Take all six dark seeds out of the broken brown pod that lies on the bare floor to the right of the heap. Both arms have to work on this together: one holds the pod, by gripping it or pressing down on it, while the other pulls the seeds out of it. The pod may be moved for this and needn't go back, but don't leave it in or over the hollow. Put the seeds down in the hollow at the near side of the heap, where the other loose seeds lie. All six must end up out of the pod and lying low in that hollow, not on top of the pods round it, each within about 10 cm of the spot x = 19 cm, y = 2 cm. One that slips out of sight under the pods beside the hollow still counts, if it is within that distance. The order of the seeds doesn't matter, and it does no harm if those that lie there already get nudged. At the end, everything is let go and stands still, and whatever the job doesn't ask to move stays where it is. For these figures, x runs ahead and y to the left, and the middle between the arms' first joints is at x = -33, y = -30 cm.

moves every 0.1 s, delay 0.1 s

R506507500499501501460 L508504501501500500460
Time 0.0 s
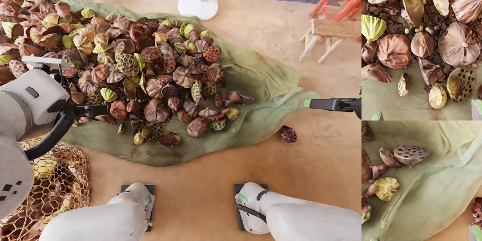C571 R614593299503587549600499496088e595550148 L431596297501588547600499500087e448552148

R512514500498502503460 L517508502502499500460
R520522501497504504460 L528513503504498500460
R522525502496504505460 L531514502504498501460
R523527501496504505460 L532515502504498501460
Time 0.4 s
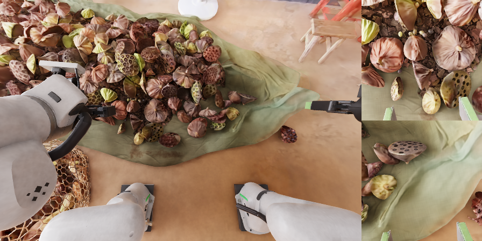C571 R620600298501589545600503491063e595548151 L438599298500587550600500501062e448554147

R523526502496504505461 L532515503504498501460
R523525501497504505470 L533515503504498500460
R523526501496503505480 L533515502504498500461
R524526501496503505488 L532514501504498501470
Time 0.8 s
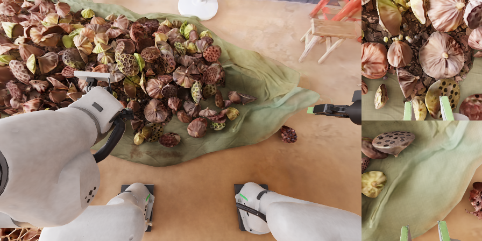C571 R629611298497592540598510485027e597541158 L452605299498584554600500504026e447556145

R523525502496504505500 L532515499504498501479
R523525503496504505500 L532516498504498500488
R523525502496504505500 L532516497505498500500
R523525502497504505500 L532515495505498501500
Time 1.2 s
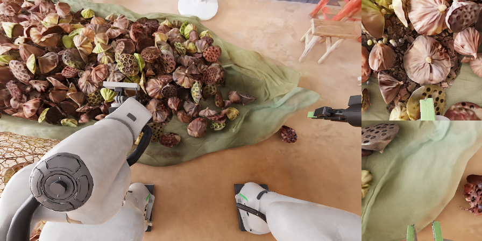C571 R638622298492594534596516478019e600535168 L465612298496581558600501506000e448559143

R522525502497504505500 L529515494505497501500
R522526502496504505500 L527515492505497502500e554557480
R523526503496504505500 L533518490505498501500
R523525504496504506500 L535516487504499500500
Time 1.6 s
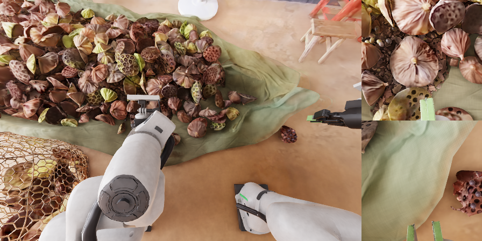C571 R648633298487595529593522470019e605530180 L477617295492577563599502510000e465574138

R523525502497504506500 L530516486504499500500
R523525502497503505500 L527515485504498500500
R522526503496503505500 L527515485505498501500
R522526503496504505500 L527515484504498501500
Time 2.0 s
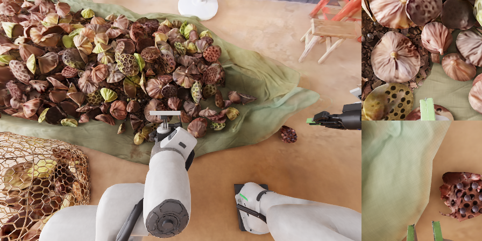C571 R657644298481595524589527464019e610526195 L490624289491573567599502511000e460582133

R524525503496504505500 L527515483504498500500
R521523502497504505500 L523514483504498500500
R518519502497503505500 L519512485503498501500
R513515502498502504500 L514509487502498501500
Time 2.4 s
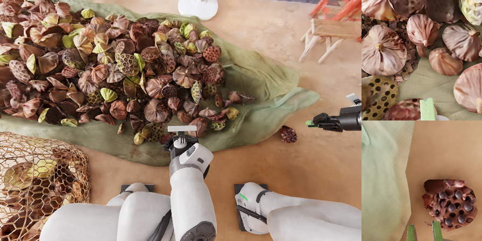C571 R666655298476595520585531457019e613525214 L500630282488569571599502514000e455588131

R508508502 L508505494
R505505501 L506504495502499500500
R504504501500501501500 L506504494
R505505500 L508505492e492499499
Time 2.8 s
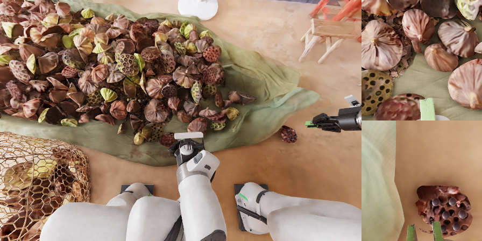C571 R669658299474595519583532455019e612526224 L504632279487568572599502516000e453591130

R504504501499500501500 L505504494501499500500e494497500
R503503501 L504503496
R504503500499501501500 L505503496
R504504500 L505503495501500500500
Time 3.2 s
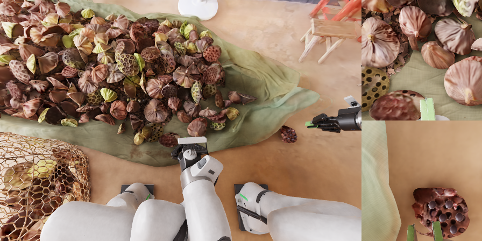C571 R670660299473594518582533454019e612527228 L507633277487567573599502516000e451591130

R503503501 L505504495
R502501501 L503502497
hold
hold
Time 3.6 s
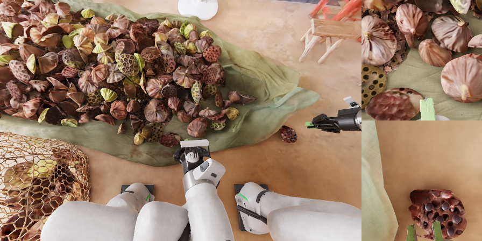C571 R671661299473595518582533453019e612528231 L508635275487566574599502516000e450592130

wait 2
R500509503501500502491 L509506490502499501500
R499518507501501504491 L518512481504498501500
R501530511501501505493 L522516473505498501500
R500533515502500505500 L519515474505498501500e485506499
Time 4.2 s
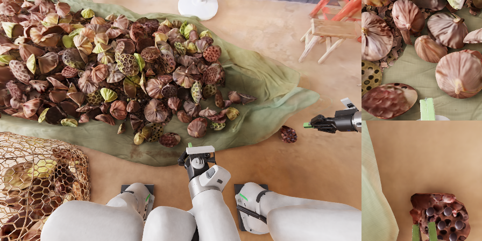C571 R671666300469593519580536453010e612530238 L513638270485564576598502518000e448595129

R500532514503500506500 L516514475504498501500e487498500
R499531512503501506500 L517515473504498501500
R497527511502501503500 L514515473504498500500
R495524509 L513515471505498500500e488503500
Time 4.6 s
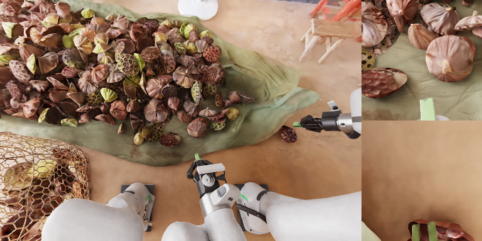C571 R670679305462590522577544453010e615539253 L520644259482559579598502520000e443597129

R493521508 L509515470505498501500e487496501
R493521507 L508515469504498501500
R494517500 L505515470504498501500
R495510494 L503515469505498501500
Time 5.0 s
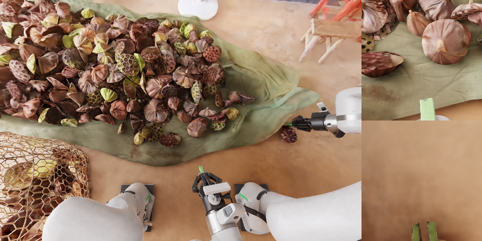C571 R667688308462590522577545453010e616543259 L524650247480554582597502523000e438598129

R497502488 L500515468505498501500e488494502
R498500485 L499515468504498501500e490487502
R498500481 L497515468503498500500
R499500479 L496514469504498500500
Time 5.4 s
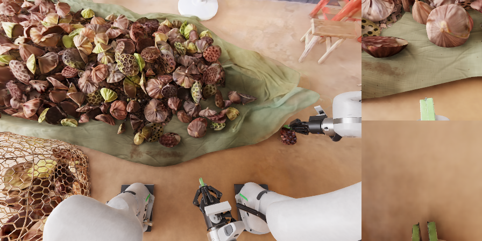C571 R665690303462589523576545453010e616543258 L525657233477549584597501526000e433599130

R499500477 L494514468505499501500
R500499477 L493513468505499501500e490495502
R499499477 L493513469504498501500e495490502
R499500477 L493514469503498501500
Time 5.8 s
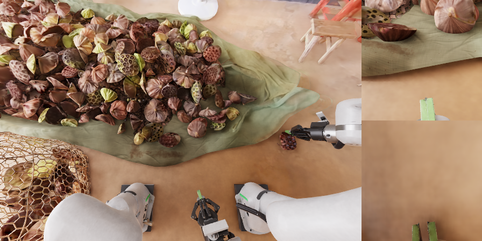C571 R665690294462589523576545453010e617541255 L522663220474543586596500528000e429600130

R499500479 L495512474503498500500
R499500481 L496510479504499500500
R502492493 L498505489
R505485504 L499501497e503490500
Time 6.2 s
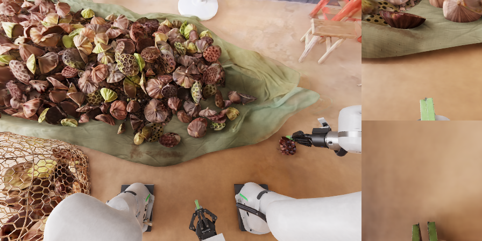C571 R664690287462589523576545454010e617538251 L520668210472540587595500531000e428599130

R504473504499498498540 L500498501e503487500
R500468496498497496540
R498471486496494491540
R498479483494492486540
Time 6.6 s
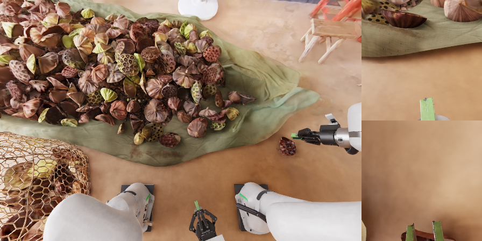C571 R666680287465591521580540456025e615533242 L520667210472539587595500531000e429597130

R497486481492491484540
R497487484493491486540
R499491488496495492540
R501492489497496493533
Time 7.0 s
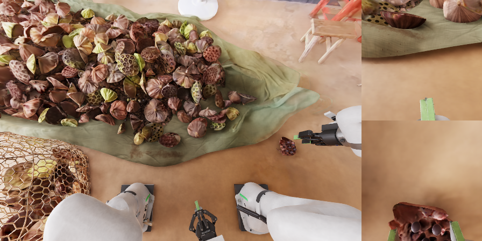C571 R665673281482598509591520464059e612526223 L520667210472539588595500530000e429597130

R501494490497495491524
R498492491497496491516 Le502493500
R498493492498497494508 Le502494500
R501496495498498496500
